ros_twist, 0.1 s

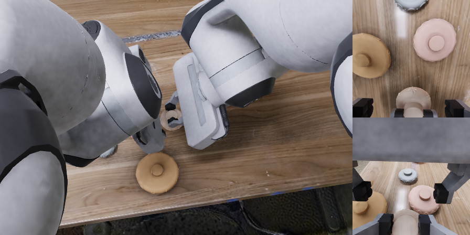R 472 -24 92, 0 74 -67, 100 0 0, 26. L 466 8 104, -1 -36 -93, 100 0 -1, 76. Camera 83 34 797, 47 -8 -88, -17 -99 0

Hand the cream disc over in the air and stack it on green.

right_twist: {linear: {x: 0.003, y: -0.003, z: -0.008}, angular: {x: 0.00, y: 0.00, z: 0.00}}
right_gripper: {position: 0.021}
left_twist: {linear: {x: 0.000, y: -0.019, z: -0.034}, angular: {x: 0.00, y: 0.00, z: 0.00}}
left_gripper: {position: 0.078}
